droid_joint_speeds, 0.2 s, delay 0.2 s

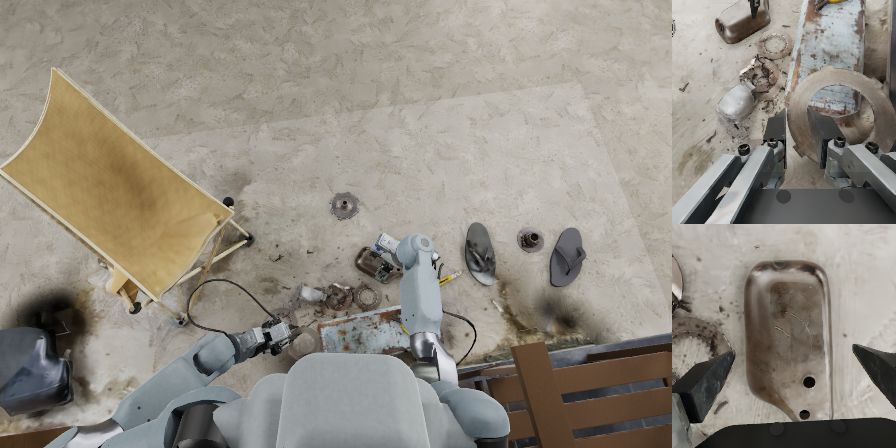R joints -47 90 29 62 -68 -22 -68, 472 -134 42, 12 22 -97, 89 -45 1, 101. L joints 96 -32 -9 -117 -12 15 22, 220 123 201, 29 -61 -74, -91 -42 0, 19. Camera 74 23 1561, 33 0 -94, 3 -100 1

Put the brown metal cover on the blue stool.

[0.00, -0.01, -0.01, 0.00, 0.01, 0.00, -0.01, 0.00, 0.00, 0.00, 0.00, 0.00, 0.00, 0.00, 0.00, 1.00]
